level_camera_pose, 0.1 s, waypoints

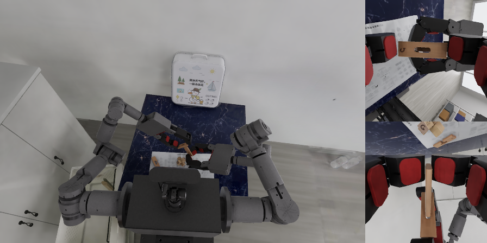R 34 1203 522, -86 42 29, -38 -12 -92, 1. L 16 1104 548, 73 67 -14, 64 -74 -20, 70. Camera 1333, 1 84 54, 100 -1 0
R508801381414542529462488408001 L504776387573567486564426480070

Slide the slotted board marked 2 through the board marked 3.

R508800380414542530462488408000 L505776387573567486564426479058
